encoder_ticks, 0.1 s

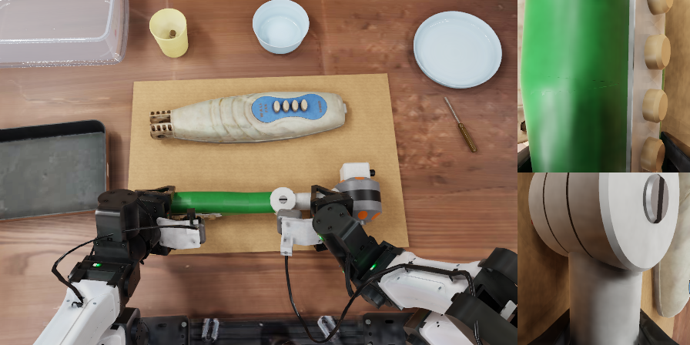R joints 47 82 11 30 20 -61, 244 -82 41, 73 26 -63, 65 2 76, 32. L joints -8 58 7 2 12 85, 234 189 47, 62 -30 -72, -76 -1 -65, 63. Camera 14 20 917, 31 0 -95, -2 -100 -1
2583,2982,2168,2388,2278,1353,32,1959,2708,2131,2073,2188,3020,63

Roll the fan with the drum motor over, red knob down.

2580,2979,2154,2404,2305,1336,68,1960,2683,2123,2064,2201,3010,90
